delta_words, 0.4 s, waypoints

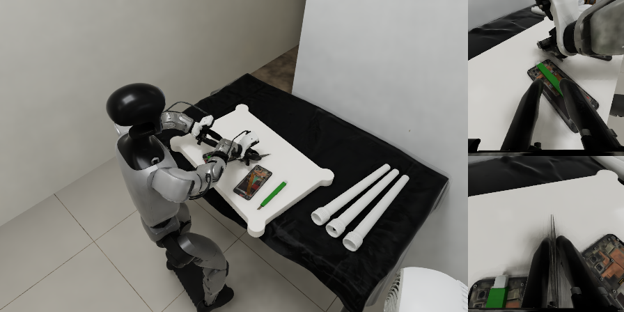R 95 964 897, 75 60 27, 36 -3 -93, 5. L -55 921 930, 86 47 -21, -24 -1 -97, 22. Camera 1015, 0 73 68, 100 0 0

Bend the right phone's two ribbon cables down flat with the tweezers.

R up 28 away 8 tipaway 2 tipright 1 close 5 L right 1 down 1 near 1 close 1
